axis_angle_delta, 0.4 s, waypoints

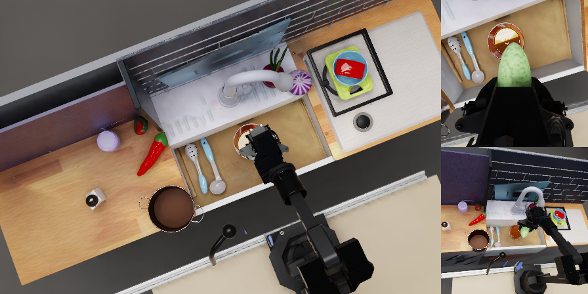R 239 9 95, -6 -2 -100, -31 -95 4, 43. Camera 189 117 1278, 8 -2 -100, -37 -93 -1

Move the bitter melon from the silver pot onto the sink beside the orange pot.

position: 1.0 -6.8 -8.5; rotation: -0.02 0.52 0.86 6.4; gripper: 3.0
